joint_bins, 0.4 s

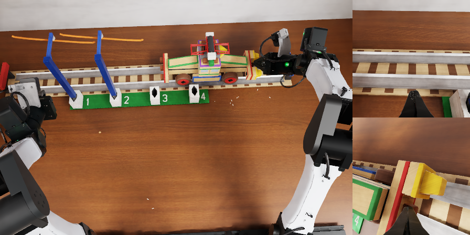R joints -13 131 100 -32 -43 -10, 538 -260 82, 49 59 -64, 27 -80 -53, 0. L joints 28 104 47 27 21 12, 443 413 101, 88 5 -47, 6 -100 1, 0. Camera 29 22 899, 37 -1 -93, -4 -100 0

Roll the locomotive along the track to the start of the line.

143 121 111 151 129 144 0 128 128 128 128 128 128 0
